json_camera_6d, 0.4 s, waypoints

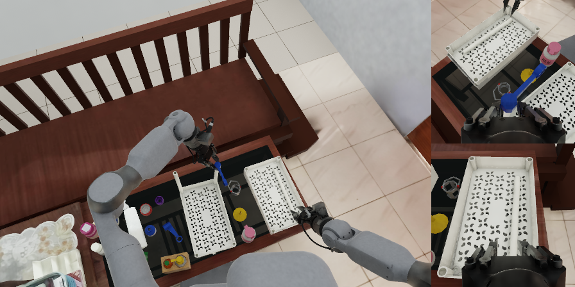R 343 286 1341, -25 -7 97, 91 -36 21, 34. L 6 93 1285, 43 54 72, -39 83 -39, 26. Camera 1461, -1 -44 -90
{"right": {"position": [0.343, 0.286, 1.341], "rotation": [-0.337, -0.928, -0.157, 0.908, -0.365, 0.207], "gripper": 0.034}, "left": {"position": [0.006, 0.093, 1.285], "rotation": [0.814, 0.108, -0.571, -0.387, 0.834, -0.393], "gripper": 0.026}}

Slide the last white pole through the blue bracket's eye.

{"right": {"position": [0.362, 0.315, 1.340], "rotation": [-0.287, -0.953, -0.102, 0.942, -0.300, 0.151], "gripper": 0.034}, "left": {"position": [0.004, 0.092, 1.285], "rotation": [0.818, 0.114, -0.564, -0.388, 0.834, -0.393], "gripper": 0.000}}
